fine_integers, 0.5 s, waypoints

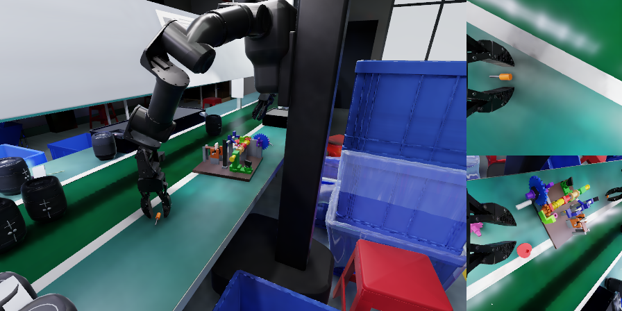R 147 -310 192, 24 52 -82, 91 -43 0, 30. L 203 520 15, -3 -2 -100, -88 -48 4, 43. Camera -341 1039 533, 40 -83 -38, -90 -43 0
14663,-30992,19174,-22970,-14568,-7212,3036,20333,51985,1540,26716,-15840,-299,4251

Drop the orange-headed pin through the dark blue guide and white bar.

14683,-31013,19181,-22976,-14558,-7201,3120,20442,51989,1563,26771,-15760,-278,0
